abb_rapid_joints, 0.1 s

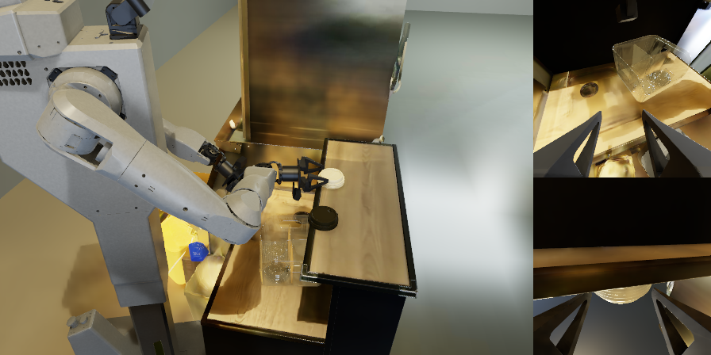R joints -51 -11 94 76 126 -18 80, 651 122 335, 99 -12 -2, 12 99 0, 89. L joints -29 45 -10 -107 25 6 16, 400 267 184, 69 -52 -51, -60 -80 0, 60. Camera 306 -1034 1135, 10 82 -56, 99 -12 0
T_ROB_R: MoveAbsJ [-51.0,-11.2,93.6,76.5,125.8,-18.1,80.1], vmax, fine, tool0;
T_ROB_R: g_MoveTo 89.0;
T_ROB_L: MoveAbsJ [-29.4,45.0,-9.8,-107.1,25.3,6.5,16.0], vmax, fine, tool0;
T_ROB_L: g_MoveTo 60.3;

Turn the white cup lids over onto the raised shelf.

T_ROB_R: g_MoveTo 90.0;
T_ROB_L: g_MoveTo 60.1;
